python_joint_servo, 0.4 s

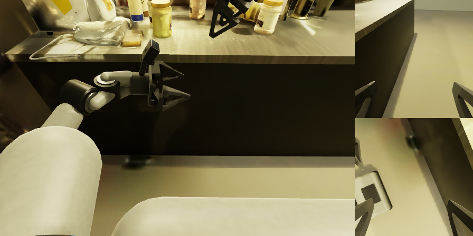R joints -76 32 -41 -93 22 70 -67, 576 -46 196, 19 43 -88, 91 -41 0, 89. L joints 5 48 9 -141 42 28 -59, 451 52 89, 15 -97 -17, -99 -15 0, 89. Torso joints 560. Base. Camera 63 59 377, 68 1 -73, 1 -100 0
right.servo_j([-1.328, 0.564, -0.714, -1.625, 0.383, 1.230, -1.172])
right.gripper.move(0.089)
left.servo_j([0.094, 0.841, 0.152, -2.458, 0.739, 0.492, -1.035])
left.gripper.move(0.089)
torso.move(0.560)
base.move(0.000, 0.000, 0.000)

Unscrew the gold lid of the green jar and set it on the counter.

right.servo_j([-1.330, 0.564, -0.712, -1.625, 0.387, 1.229, -1.171])
left.servo_j([0.094, 0.843, 0.150, -2.457, 0.739, 0.492, -1.034])
base.move(0.006, -0.001, 0.004)
